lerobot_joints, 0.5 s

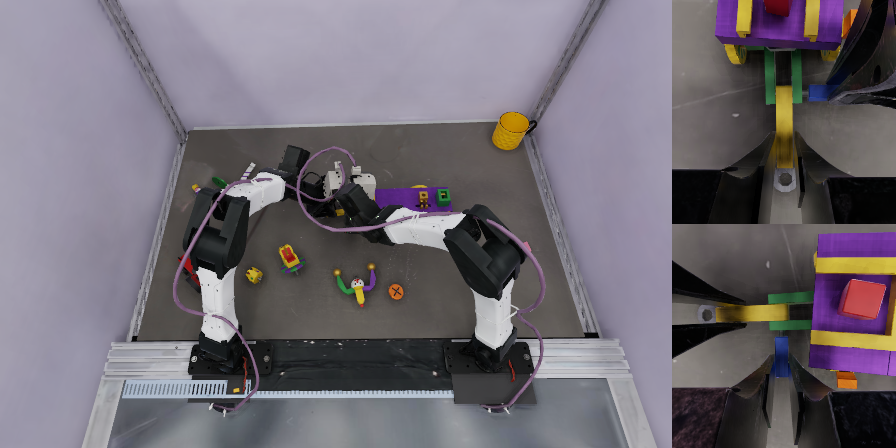R joints 46 111 69 -6 22 37, 360 8 45, 68 20 -70, 9 -98 -19, 11. L joints -21 118 79 -23 44 53, 397 56 39, 7 -77 -63, -100 -10 0, 14. Camera -162 12 954, 49 4 -87, 0 -100 -4
{"right_j1.pos": 46.4, "right_j2.pos": 110.7, "right_j3.pos": 68.5, "right_j4.pos": -5.6, "right_j5.pos": 21.7, "right_j6.pos": 37.3, "right_grip.pos": 13, "left_j1.pos": -20.5, "left_j2.pos": 117.8, "left_j3.pos": 79.2, "left_j4.pos": -22.8, "left_j5.pos": 44.2, "left_j6.pos": 52.6, "left_grip.pos": 15}

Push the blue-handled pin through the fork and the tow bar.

{"right_j1.pos": 46.1, "right_j2.pos": 111.6, "right_j3.pos": 71.6, "right_j4.pos": -10.5, "right_j5.pos": 20.7, "right_j6.pos": 39.7, "right_grip.pos": 0, "left_j1.pos": -20.5, "left_j2.pos": 117.3, "left_j3.pos": 78.2, "left_j4.pos": -21.6, "left_j5.pos": 44.1, "left_j6.pos": 52.4, "left_grip.pos": 0}
